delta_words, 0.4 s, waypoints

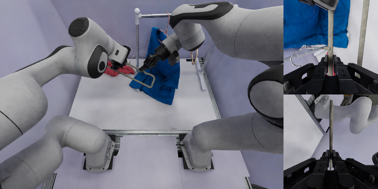R -5 491 436, -79 44 -44, -24 -87 -43, 6. L -107 485 483, 24 87 43, -44 49 -75, 10. Camera 865, -1 87 49, 100 2 0

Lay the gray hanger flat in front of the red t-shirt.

R tipaway 1 close 2 L up 2 near 2 tipaway 0 close 10
